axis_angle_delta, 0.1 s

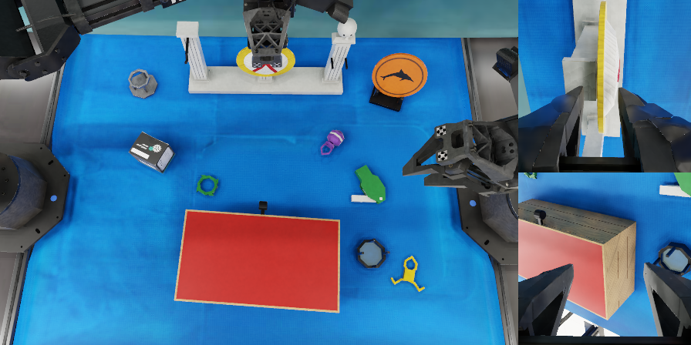R 7 -223 206, 2 58 -82, -8 -81 -58, 50. L 254 -4 142, 5 -3 -100, -100 -1 -5, 23. Camera -137 -2 687, 28 1 -96, 2 -100 -1

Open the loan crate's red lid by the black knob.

right position: 0.0 0.0 0.0
left position: -0.1 -0.1 1.4; rotation: -0.72 -0.69 0.05 0.6; gripper: 2.3
